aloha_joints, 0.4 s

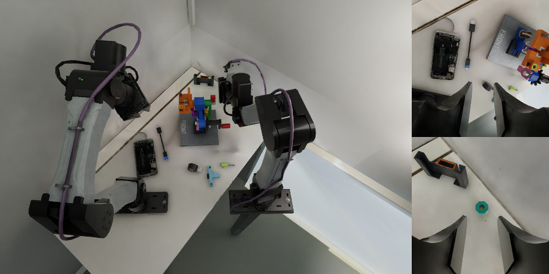R joints 13 98 36 40 0 0, 427 -110 65, 90 20 -38, 22 -98 0, 41. L joints -6 61 75 -73 0 -34, 212 164 243, 51 -5 -86, 39 -87 28, 28. Camera -192 -8 837, 47 -2 -88, -2 -100 1
[-0.104, 1.073, 1.315, -1.281, -0.003, -0.595, 0.33, 0.222, 1.713, 0.632, 0.691, 0.002, 0.004, 0.47]

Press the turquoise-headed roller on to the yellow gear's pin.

[-0.104, 1.073, 1.315, -1.281, -0.003, -0.595, 0.33, 0.221, 1.721, 0.640, 0.702, -0.003, 0.004, 0.48]
